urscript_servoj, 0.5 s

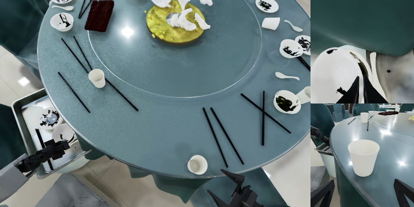R joints -35 -65 52 63 -65 21 86, 566 -429 57, 10 98 -20, 99 -10 0, 87. L joints -36 4 0 -107 -37 25 15, 335 252 -247, 67 5 -74, -41 -80 -43, 6. Camera 421 -213 737, 36 19 -91, 57 -82 5
servoj([-0.6146, -1.1413, 0.9152, 1.1011, -1.1423, 0.3742, 1.5076]) # right
rq_move(8) # right
servoj([-0.6234, 0.0697, 0.0020, -1.8657, -0.6420, 0.4338, 0.2643]) # left
rq_move(237) # left

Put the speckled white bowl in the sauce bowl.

rq_move(3) # right
servoj([-0.6435, 0.0730, 0.0001, -1.9021, -0.6431, 0.4506, 0.2708]) # left
rq_move(187) # left
